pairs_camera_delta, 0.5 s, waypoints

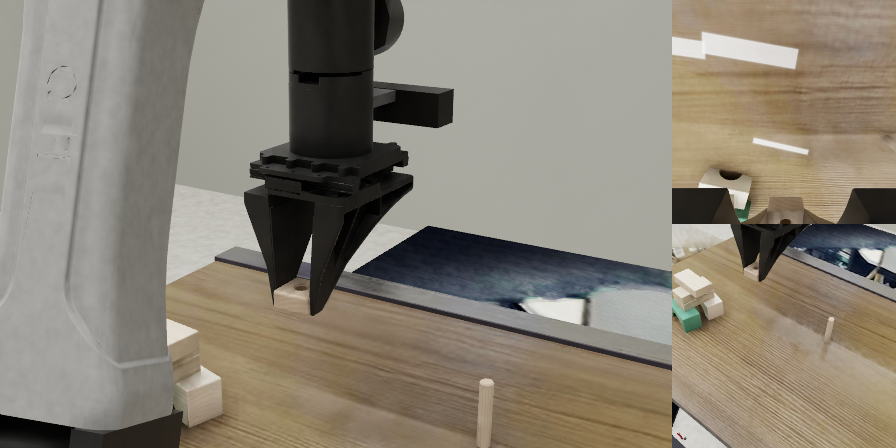R -27 45 632, 0 95 30, 85 16 -50, 24. Camera 337, 0 -95 -32

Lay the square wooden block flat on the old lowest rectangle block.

position x=-74 y=-18 z=-15 rotation rx=+0.3 ry=+4.4 rz=+1.3 grip=-11
